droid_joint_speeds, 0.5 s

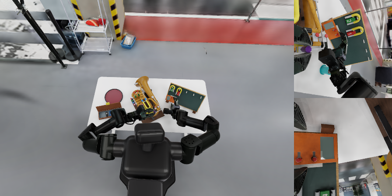R joints -58 -54 98 -105 -17 41 -29, 563 -226 49, 89 10 -45, 46 -18 87, 77. L joints -18 48 -37 -141 50 50 2, 364 -39 200, 42 -77 -48, -87 -48 0, 14. Camera -147 -10 1415, 47 3 -88, 5 -100 -1

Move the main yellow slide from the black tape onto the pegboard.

[-0.18, -0.34, 0.06, -0.55, 0.03, 0.15, 0.24, 0.20, 0.02, 0.00, -0.05, 0.05, -0.07, -0.06, -0.03, 0.97]
